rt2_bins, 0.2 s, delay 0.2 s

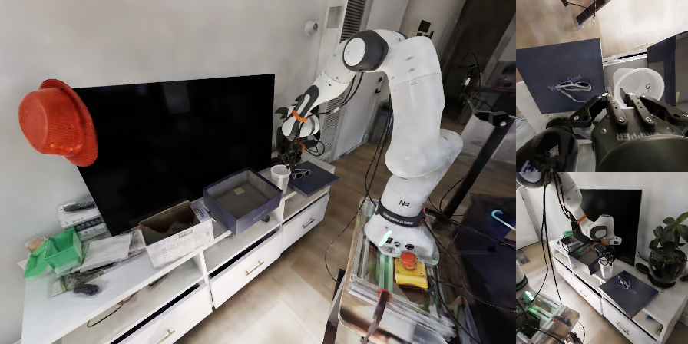R 485 -286 159, -1 0 -100, 49 87 -1, 26. Camera 147 682 742, 42 -74 -53, -86 -51 3

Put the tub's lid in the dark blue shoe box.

0 128 128 128 128 128 128 180
